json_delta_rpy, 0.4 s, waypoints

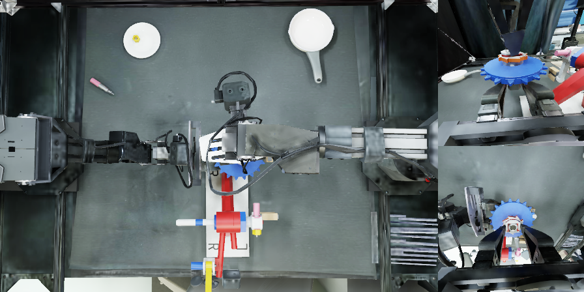R 8 -40 180, 1 -1 -100, 12 -99 1, 33. L 5 -35 105, 0 -100 1, -100 0 0, 28. Camera -21 -3 832, 6 1 -100, 0 -100 -1

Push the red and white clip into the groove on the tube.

{"right": {"position": {"x": 0.8, "y": 0.8, "z": -0.2}, "grip": 0.73}, "left": {"position": {"x": 0.5, "y": 0.0, "z": -0.2}, "rotation": {"roll": 0.0, "pitch": 0.0, "yaw": 0.1}, "grip": 0.00}}
